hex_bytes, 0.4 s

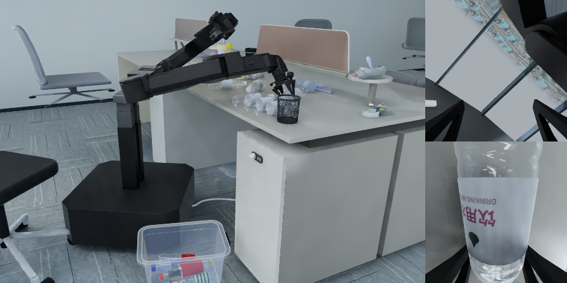R 361 409 1753, 40 88 -25, 66 -47 -59, 54. L 17 103 1845, -43 16 -89, 68 70 -20, 84. Camera 1184, 0 34 94, 100 0 0

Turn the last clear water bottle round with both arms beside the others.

81A8306A37F481C7F19557CD88F77375D8248CF23E
